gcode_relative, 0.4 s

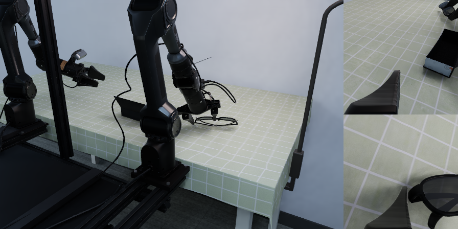R 282 -293 40, 59 -1 -81, 34 -90 26, 71. L 248 157 121, 41 -84 -35, -90 -44 1, 85. Camera -596 -685 462, 79 47 -39, 51 -86 0

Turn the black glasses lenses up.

T1 G91 G1 X12.8 Y-0.4 Z-2.4 A4.9 B-11.4 C-6.5 S65.2
T2 G91 G1 X0.0 Y0.0 Z0.0 A0.0 B0.0 C0.0 S86.1
